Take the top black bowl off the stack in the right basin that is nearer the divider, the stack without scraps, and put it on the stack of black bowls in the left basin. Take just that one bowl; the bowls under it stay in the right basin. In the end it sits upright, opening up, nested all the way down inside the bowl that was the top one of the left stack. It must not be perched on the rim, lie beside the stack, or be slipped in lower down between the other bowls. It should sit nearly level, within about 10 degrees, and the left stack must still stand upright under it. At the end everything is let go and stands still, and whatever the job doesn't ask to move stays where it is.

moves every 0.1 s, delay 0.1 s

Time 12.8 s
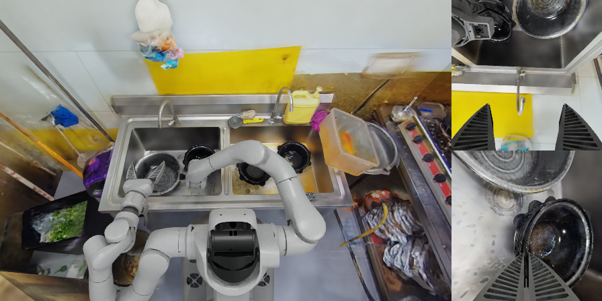C559 R470808396497586551506449586003e538694359 L424720365499536593400504497119e414736227

R501501498
R501501498
R501501498
R501500497500500500514
R501498497500500500512
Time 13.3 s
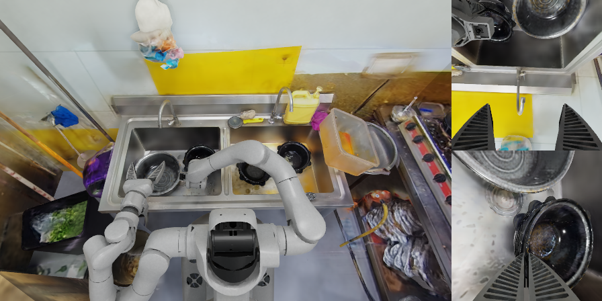C559 R470808396497586551506449586003e538694359 L424720365499536593400504497119e414736227

R501493494499500500516
R501490489498500500510
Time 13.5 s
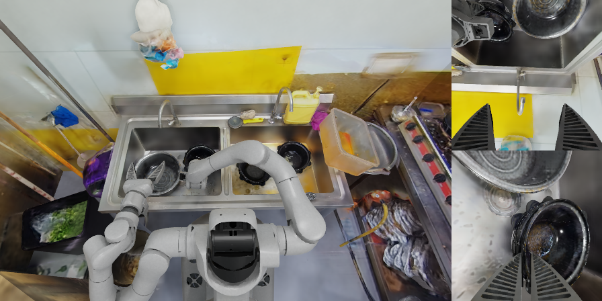C559 R470808396497585553506448585014e538693359 L424720365499536593400504497119e414736227

R500477488499500500516
R500466488499500500512
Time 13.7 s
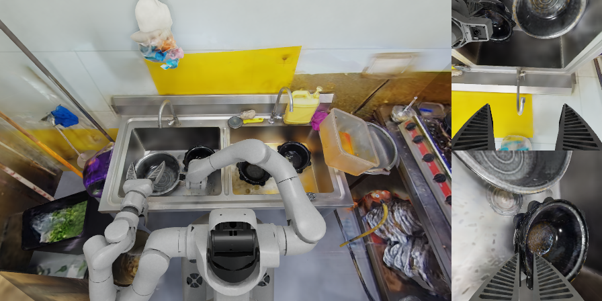C559 R470806395497585552506448585019e538692359 L424720365499536593400504497119e414736227

R500451492499500500533
R502441496500500499529
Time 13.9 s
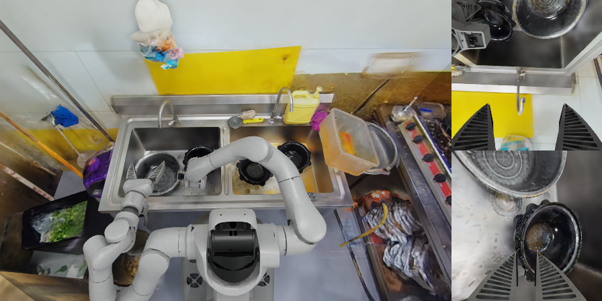C559 R470797392497586551507449586037e539685359 L424720365499536593400504497119e414736227

R502447500501500499530
R501457500500500500519
